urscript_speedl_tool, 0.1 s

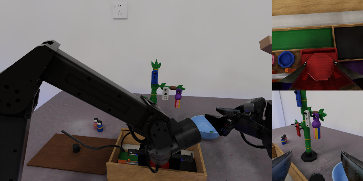R 260 307 552, -66 4 75, 75 5 66, 75. L 69 410 440, 9 81 58, 99 0 -16, 38. Camera 478, 0 38 93, 100 0 0

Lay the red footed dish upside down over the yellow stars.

speedl(in_tool([0.000, 0.000, 0.000, 0.00, 0.00, 0.00]), a=5) # right
rq_move(35) # right
speedl(in_tool([-0.007, 0.000, 0.003, 0.03, 0.22, -0.02]), a=5) # left
rq_move(179) # left
